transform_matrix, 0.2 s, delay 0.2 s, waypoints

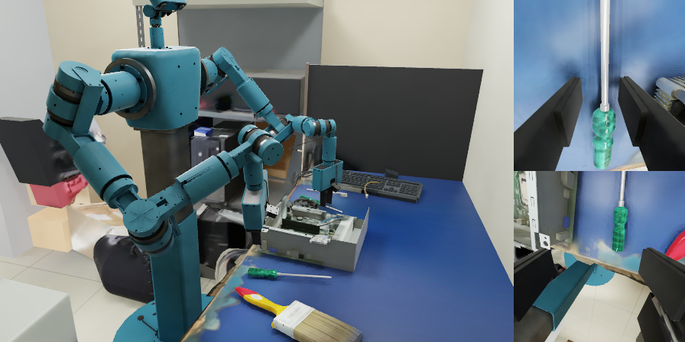R 426 -232 145, -3 28 -96, 19 -94 -28, 72. L 520 280 26, 0 0 -100, -40 -92 0, 31. Camera 753 -1146 671, -32 88 -34, 94 34 0
right matrix: 0.982 0.187 -0.027 0.426 0.187 -0.941 0.283 -0.232 0.027 -0.283 -0.959 0.145; gripper: 0.072
left matrix: 0.916 -0.401 0.002 0.520 -0.401 -0.916 0.004 0.280 0.000 -0.004 -1.000 0.026; gripper: 0.031

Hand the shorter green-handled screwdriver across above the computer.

right matrix: 0.982 0.187 -0.028 0.427 0.187 -0.939 0.288 -0.232 0.028 -0.288 -0.957 0.146
left matrix: 0.919 -0.395 0.005 0.517 -0.395 -0.919 0.007 0.282 0.001 -0.009 -1.000 0.014; gripper: 0.000
